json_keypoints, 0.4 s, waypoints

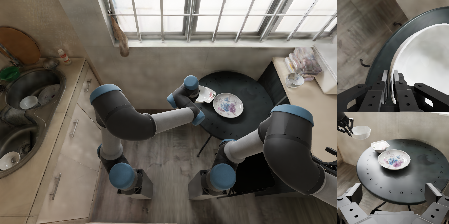R 84 -670 1085, 79 39 -47, 44 -90 0, 85. L 502 -152 892, 25 -19 -95, 75 -59 31, 6. Camera -132 14 1828, 50 1 -87, 1 -100 0
{"right": {"points": [-11.4, -716.9, 1142.1, 60.8, -623.3, 1085.6, 106.7, -717.6, 1085.3]}, "left": {"points": [472.1, -129.0, 1005.8, 511.3, -159.4, 895.8, 492.1, -144.3, 887.8]}}

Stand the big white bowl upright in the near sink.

{"right": {"points": [-11.5, -716.8, 1142.0, 60.6, -623.2, 1085.5, 106.6, -717.6, 1085.2]}, "left": {"points": [439.4, 71.6, 1029.6, 486.1, 64.9, 918.8, 467.3, 67.7, 912.5]}}
